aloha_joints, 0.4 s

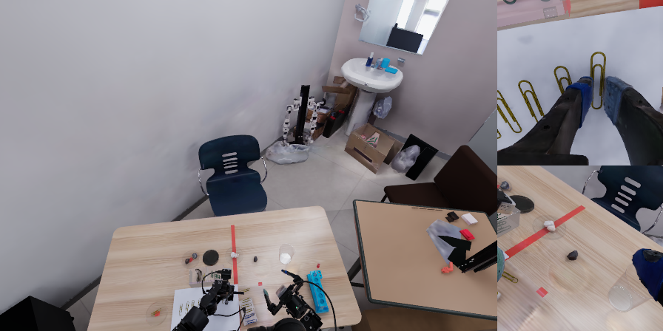R joints -42 31 12 112 2 23 17, 238 -155 226, 82 51 -24, 56 -77 29, 94. L joints -20 -8 46 65 -30 27 64, 261 48 13, 13 -4 -99, -16 -99 2, 8. Camera -83 -59 1281, 67 -4 -74, -9 -100 -3
[-0.355, -0.148, 0.799, 1.142, -0.519, 0.465, 1.113, 0.08, -0.741, 0.545, 0.215, 1.951, 0.043, 0.403, 0.288, 1.00]

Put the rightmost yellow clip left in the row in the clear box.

[-0.352, -0.164, 0.799, 1.236, -0.497, 0.551, 1.192, 0.03, -0.741, 0.545, 0.215, 1.951, 0.043, 0.403, 0.288, 1.00]
